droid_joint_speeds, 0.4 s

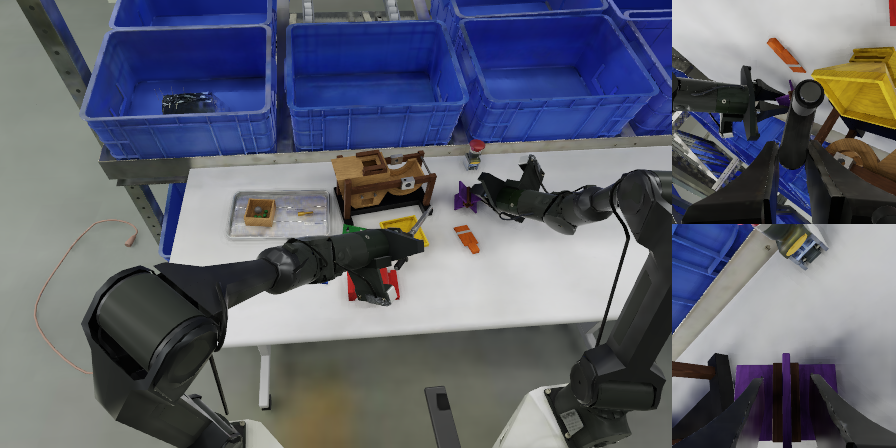R joints -12 113 -50 -54 -35 87, 466 -277 48, 78 32 -54, -21 -68 -70, 26. L joints -45 90 -44 58 -18 91, 273 -39 152, 44 -74 -51, 49 67 -55, 15. Camera -137 126 733, 62 -7 -78, -11 -99 0

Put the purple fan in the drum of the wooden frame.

[0.00, 0.00, 0.00, 0.00, 0.01, 0.00, 0.77, 0.00, 0.00, 0.00, 0.00, 0.00, 0.00, 0.97]
